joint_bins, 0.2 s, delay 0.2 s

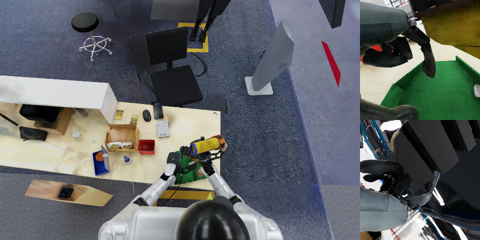R joints -22 8 33 -75 -76 47 -20, 370 -96 424, -31 10 95, 93 25 28, 54, tips 23 86 132, 2 163 142, -23 94 76, -48 99 82, -69 120 74. L joints -20 -5 -41 -57 -56 0 23, 391 15 48, 12 -26 -96, -99 7 -14, 38, tips 20 -62 78, 10 -142 140, -18 -101 65, -33 -120 76, -54 -128 64. Camera 46 55 1357, 45 -2 -89, -1 -100 2

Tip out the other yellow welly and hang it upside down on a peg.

128 128 128 128 128 128 128 13 128 128 128 128 128 128 128 128 128 128 128 128 128 128 128 127 130 123 123 126 119 128 75 128 128 128 128 128 128 128 128 128 128 128 128 128 128 128
